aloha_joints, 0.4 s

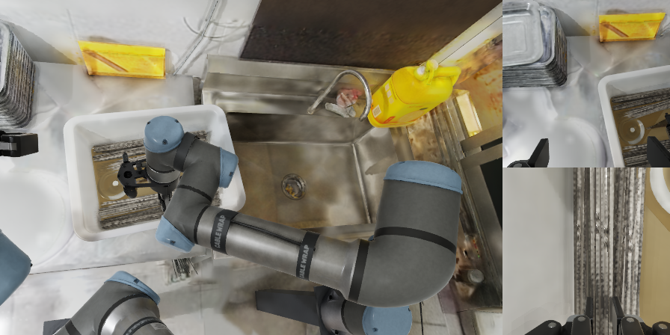R joints -26 -121 -90 -67 100 -35, 353 160 55, -21 -3 -98, 97 14 -21, 19. L joints -45 -54 -110 -86 71 42, 375 424 416, 47 0 -88, -1 -100 -1, 88. Camera 146 196 955, 30 -30 -91, -10 -95 28
[-0.784, -0.944, -1.914, -1.493, 1.242, 0.735, 1.00, -0.456, -2.110, -1.563, -1.166, 1.747, -0.619, 0.22]

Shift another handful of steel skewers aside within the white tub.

[-0.784, -0.944, -1.914, -1.493, 1.242, 0.735, 1.00, -0.456, -2.116, -1.571, -1.152, 1.745, -0.619, 0.00]
